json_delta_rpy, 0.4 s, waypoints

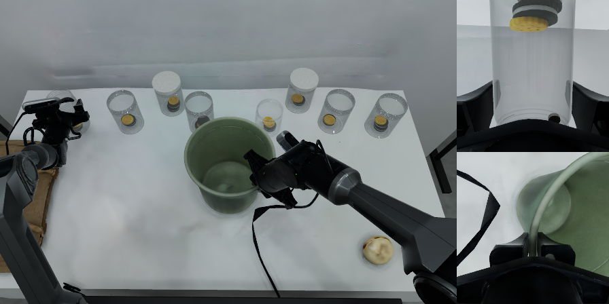R 298 -56 189, 24 23 -94, 69 65 33, 10. L 578 501 113, 93 21 -30, -22 98 1, 75. Camera 0 0 864, 49 2 -87, 2 -100 -2

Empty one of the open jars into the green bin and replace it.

{"right": {"rotation": {"roll": 0.1, "pitch": 0.0, "yaw": -0.2}, "grip": 0.00}, "left": {"position": {"x": -24.0, "y": -33.9, "z": 61.6}, "rotation": {"roll": 6.6, "pitch": -2.2, "yaw": -6.3}, "grip": 0.34}}
